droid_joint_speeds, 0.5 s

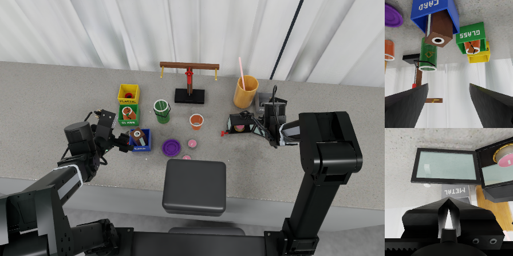R joints 3 115 49 17 13 18, 433 -273 91, 61 -21 -77, 33 94 0, 0. L joints 14 80 26 12 24 22, 337 264 183, 74 -23 -63, 30 95 0, 55. Camera -17 17 920, 45 1 -89, 2 -100 0

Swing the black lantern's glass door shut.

[0.16, -0.06, -0.42, 0.32, 0.11, 0.14, 1.00, 0.00, 0.00, 0.00, 0.00, 0.00, 0.00, 0.34]
